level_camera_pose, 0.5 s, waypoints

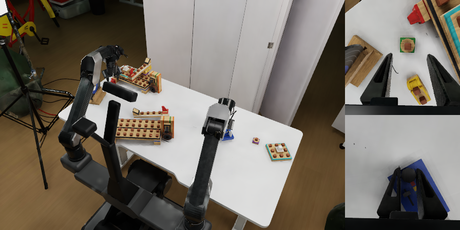R 257 1000 966, 20 79 58, 95 0 -31, 21. L -360 963 1311, -15 94 31, 89 -1 46, 54. Camera 1042, 0 69 72, 100 0 0
R564750492520579558595500469021 L410741578485594531589499546054

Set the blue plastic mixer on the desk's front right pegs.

R551730494523576561596492473000 L410741578485594531589499545054
